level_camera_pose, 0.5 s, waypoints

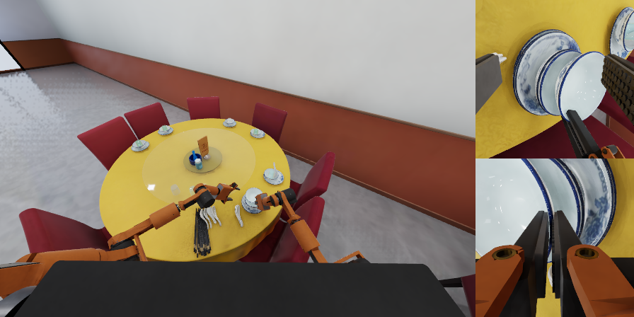R 122 845 501, -10 87 48, 18 50 -85, 3. L -11 800 533, 47 77 43, 57 -64 52, 71. Base. Camera 958, 0 68 73, 100 -1 0
R531711375490587548518550415003 L497700383547577543557436552071 B500500500

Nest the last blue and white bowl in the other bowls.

R530714375489587548518549415027 L497700383547577543557436552073 B500500501
